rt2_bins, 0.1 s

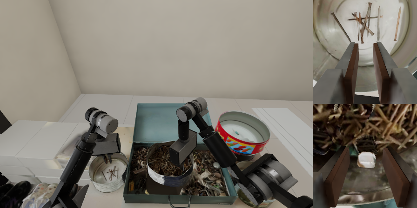R 526 -128 135, -8 -11 -99, 74 -67 1, 29. L 552 236 128, 0 0 -100, 14 -99 0, 13. Base. Camera 130 -2 777, 81 1 -59, 1 -100 0

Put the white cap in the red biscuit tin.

0 128 128 127 128 128 128 152 128 128 128 128 128 128 213 128 128 128
